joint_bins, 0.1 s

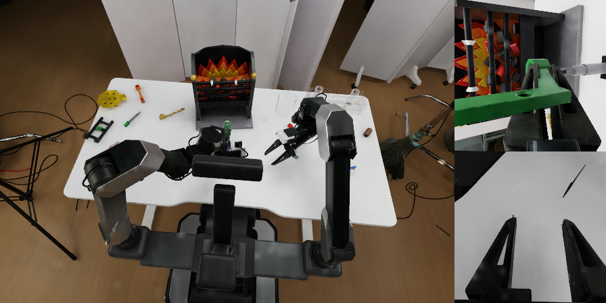R joints 12 140 -102 83 52 -126, 291 -141 99, -45 71 -55, 84 54 1, 40. L joints -52 107 -46 -36 23 65, 327 18 176, 83 -41 -39, -45 -6 -89, 10. Camera -163 -15 902, 50 3 -87, 8 -100 1

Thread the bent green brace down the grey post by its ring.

128 128 128 128 128 128 111 128 128 128 128 128 128 0
